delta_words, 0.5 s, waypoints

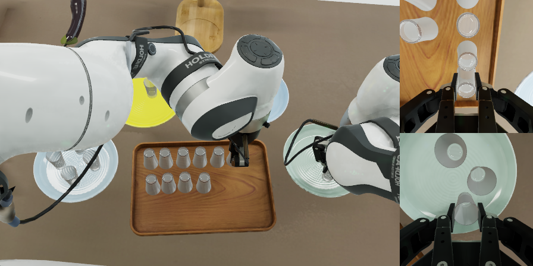R 307 796 356, 0 100 0, 94 0 -34, 33. L 96 803 395, -1 100 0, -4 -1 100, 27. Camera 850, 2 87 49, 100 -2 0

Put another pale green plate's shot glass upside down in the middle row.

R close 33 L right 3 up 2 away 2 close 27
